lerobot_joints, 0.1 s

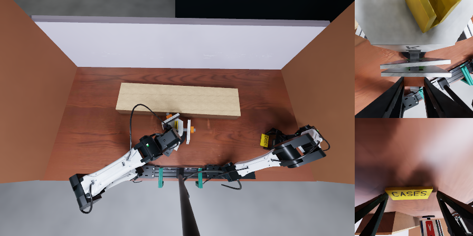R joints -64 128 93 -71 -14 42, 191 -554 16, 9 34 -94, -95 31 2, 97. L joints -54 64 58 -67 -8 -24, 144 76 172, 28 -16 -95, -52 -86 -1, 32. Camera 23 32 896, 34 -1 -94, 1 -100 1
{"right_j1.pos": -63.6, "right_j2.pos": 128.4, "right_j3.pos": 93.3, "right_j4.pos": -70.5, "right_j5.pos": -13.6, "right_j6.pos": 42.4, "right_grip.pos": 99, "left_j1.pos": -53.5, "left_j2.pos": 64.1, "left_j3.pos": 58.2, "left_j4.pos": -67.0, "left_j5.pos": -7.9, "left_j6.pos": -23.7, "left_grip.pos": 32}

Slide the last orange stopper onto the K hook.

{"right_j1.pos": -63.6, "right_j2.pos": 128.8, "right_j3.pos": 93.8, "right_j4.pos": -69.9, "right_j5.pos": -13.9, "right_j6.pos": 42.8, "right_grip.pos": 100, "left_j1.pos": -53.5, "left_j2.pos": 64.1, "left_j3.pos": 58.2, "left_j4.pos": -67.0, "left_j5.pos": -7.9, "left_j6.pos": -23.7, "left_grip.pos": 17}
